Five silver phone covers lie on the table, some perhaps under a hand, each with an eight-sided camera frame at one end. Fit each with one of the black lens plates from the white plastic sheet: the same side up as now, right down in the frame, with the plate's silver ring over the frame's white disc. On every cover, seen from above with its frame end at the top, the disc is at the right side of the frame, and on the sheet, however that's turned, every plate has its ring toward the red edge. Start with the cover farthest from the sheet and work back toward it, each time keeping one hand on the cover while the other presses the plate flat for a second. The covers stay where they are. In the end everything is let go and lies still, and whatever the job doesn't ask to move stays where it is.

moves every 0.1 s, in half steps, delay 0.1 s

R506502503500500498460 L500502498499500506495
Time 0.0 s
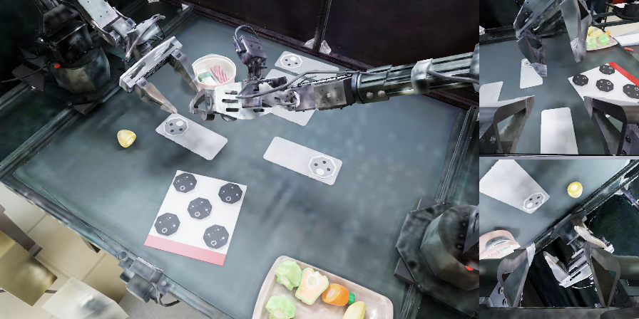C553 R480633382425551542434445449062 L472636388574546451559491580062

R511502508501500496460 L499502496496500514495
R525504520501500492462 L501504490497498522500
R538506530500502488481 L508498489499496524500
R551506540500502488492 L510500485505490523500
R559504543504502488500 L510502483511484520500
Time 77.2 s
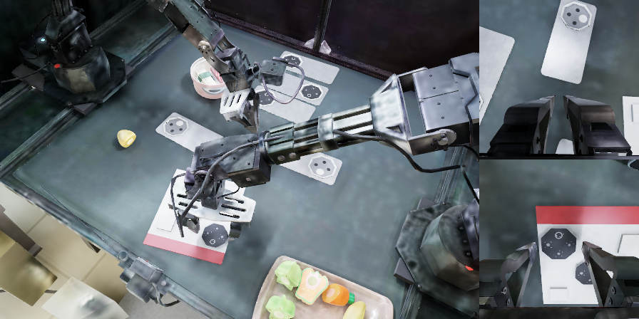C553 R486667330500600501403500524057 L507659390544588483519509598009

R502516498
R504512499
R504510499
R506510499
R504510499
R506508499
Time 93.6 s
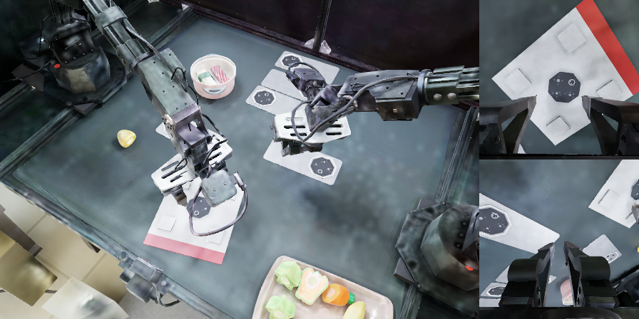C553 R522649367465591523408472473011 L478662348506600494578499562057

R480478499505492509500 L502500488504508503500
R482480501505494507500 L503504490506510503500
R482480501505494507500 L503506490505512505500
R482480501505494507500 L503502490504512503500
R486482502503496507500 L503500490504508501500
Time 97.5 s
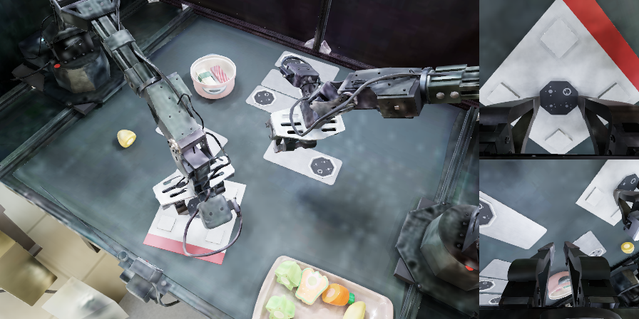C553 R517645366459588524412468465011 L478670346501600500585499552045

hold
L500498500500500500506
hold
L500484498
L503470496
L502454498498490500500
L506440499496478497500
L503440507495464495500
L502446512495458493500
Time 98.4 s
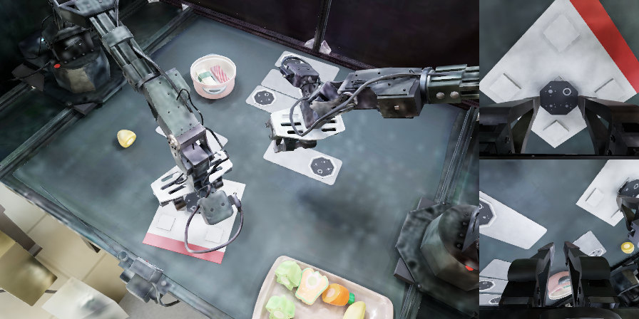C553 R517645366459588524412468465011 L476666347499600503581499558045

L498462526495454495500
L495478538496452497500
L496482540496452497500
L496484540496452497500
L496486540496454497500
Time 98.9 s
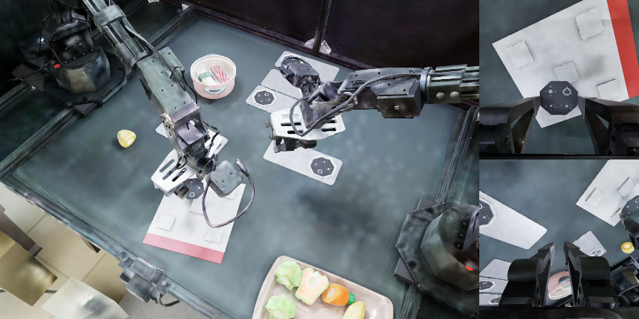C553 R517645366459588524412468465011 L474662353500600502556498583045

L496486540496454497500
L496488540498452498500
L495488538498452498500
L494488540498454498500
L494490540496454497500
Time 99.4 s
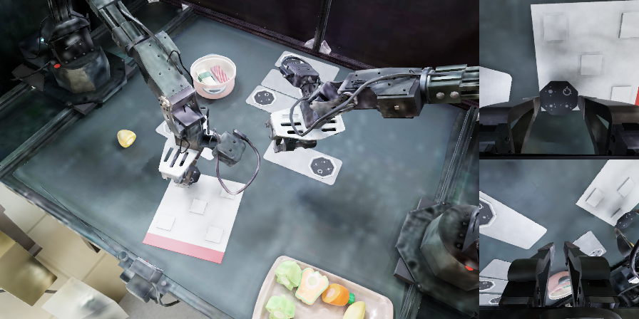C553 R517645366459588524412468465011 L471661361500600502524498597045

L494492542498452498500
L494492542498452498500
L494492540498454498500
L494492540498454498500
L494494542498452498500
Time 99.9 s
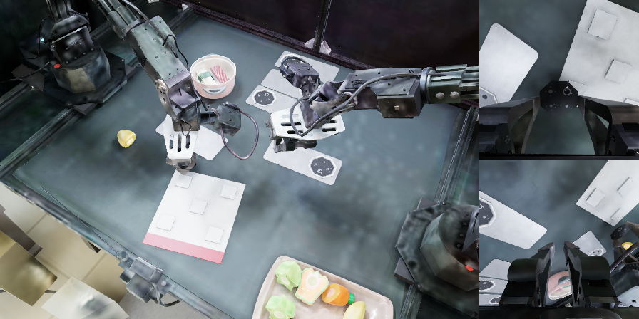C553 R517645366459588524412468465011 L468661368499600502492498600045

L492496543498452498500
L494496544498454498500
L494496544500454500500
L492498543500454500500
L490498543500452500500
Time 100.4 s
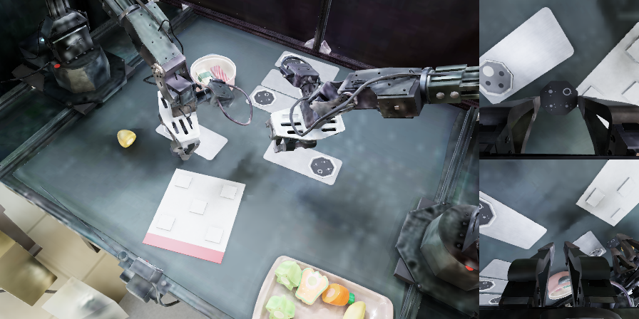C553 R517645366459588524412468465011 L466660376499600501455499589045

L492498543500452498500
L490500543500454500500
R491504505502494498500 L490500543500454500500
R483506508505488497500 L490500543500452500500
R460516523507480491500 L490502543500454500500
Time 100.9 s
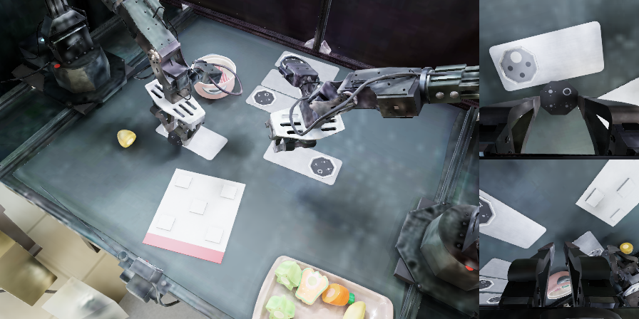C553 R517645367459588524413469462011 L463660384499600501426499567045

R441524532510474489500 L490502543500456500500
R454520526505482491500 L493502531500470500500
R454524526505484493500 L494504527500472500500
R445528531507482493500 L492504527500470500500
R437532533507480493500 L492504531502468502500
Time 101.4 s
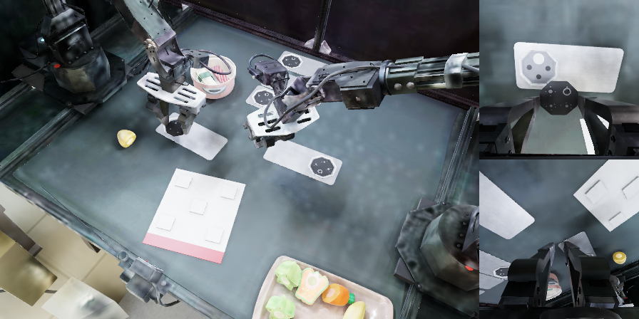C553 R507649372460589522418477448011 L462659390500600500411500545045

R434530535509480493500 L491504533502468502500
R432532537509480493500 L491506533502466502500
R435530533509480495500 L489508533502468502500
R441532528509478495500 L492512529502468502500
R448528523509478495500 L492514525502468502500
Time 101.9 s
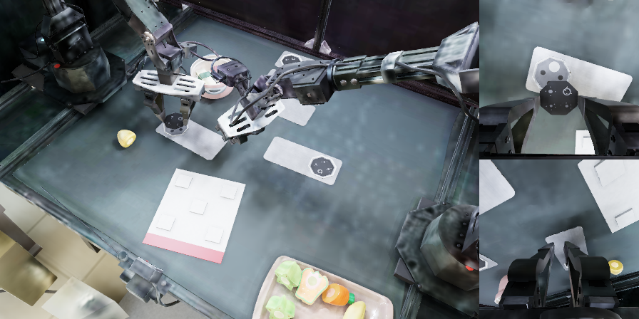C553 R493656381461590522427485434011 L460660395500600500403500523045

R455524518509482495500 L493516523502472502500
R468514512506488499500 L495512520502480500500
R475514507506486499500 L497514518502478500500
R479512507506484499500 L498518514502476502500
R479512505506486499500 L496520514502478502500
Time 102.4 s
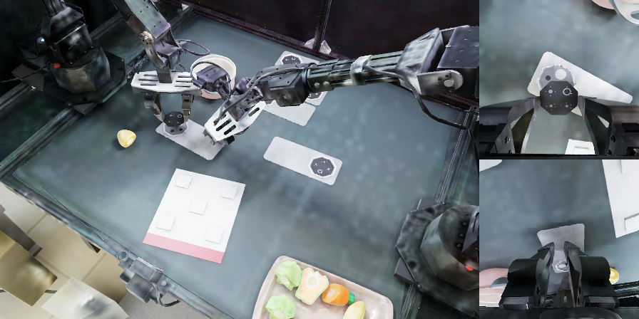C553 R486662385461589522436491424011 L460661397500600499400500505045

R481508505506488499500 L494520513502480502500
R485506504506490499500 L492520513501484504500
R488506500508486499500 L494522513501476504500
R490508499510480499500 L494526513501468504500
R490506497508482499500 L494524511503472505500
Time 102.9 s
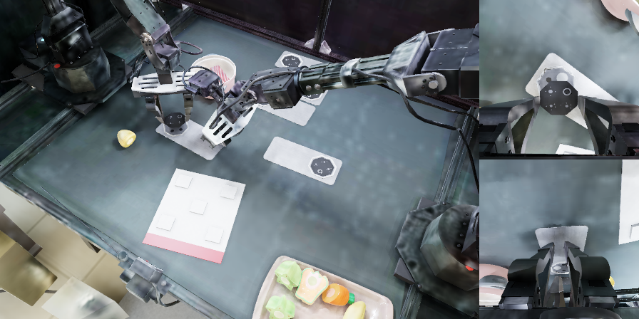C553 R484664387460589523444496417011 L460663398502600498401501489045

R495506495506488499500 L494522511503482505500
R497506493502492500500 L493520509503488507500
R499504494 L493518509503492507500
R501504492 L493514509503494505500
R503506494 L495512509503496505500
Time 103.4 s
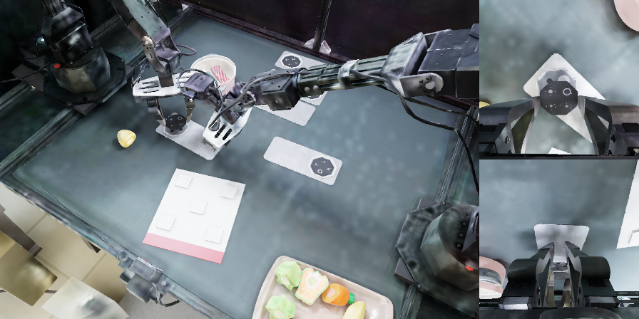C553 R482665387458588523451500413011 L460665398501600498402501479045

R505506495 L493512509503496505500
R505506495 L493512509503498505500
R503502494 L495510507
R503504496 L497506506
L497504504
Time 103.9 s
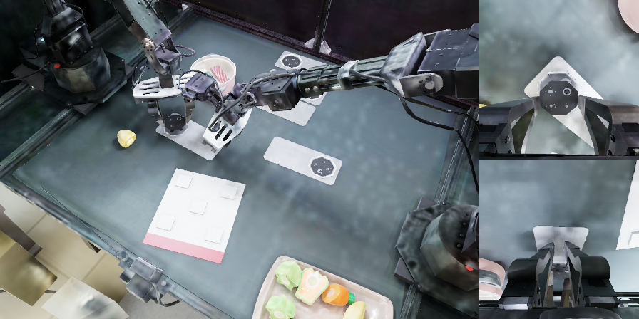C553 R483665386458588523451500413011 L459666399500600499403500478045

hold
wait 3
R498504498 L500504500
R500508498 L502506500
R500514498 L502508500
R500518498 L502510500
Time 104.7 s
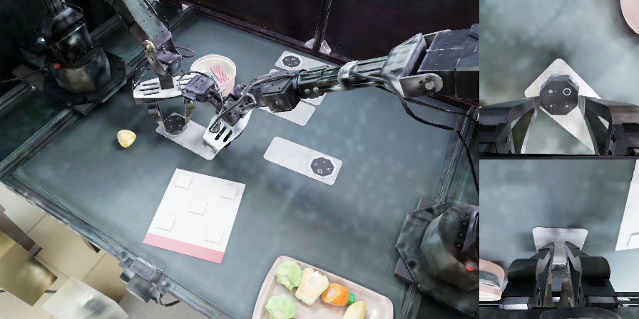C553 R483666386458588523451499413011 L459667400499600500403499477045

R500518498 L502508500
R502516500 L502506500
R502518500
R502516498
R502510500
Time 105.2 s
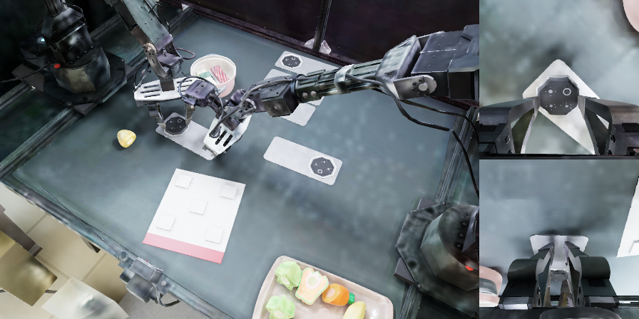C553 R483669386458588523451499413011 L459668400499600500403499477045

R502510498
R502510498
R504510499
R506512499
R505512497
R504508499
R504508499
R504508499
R504508499 L498500500500500500514
R504508499 L498502500500500500508
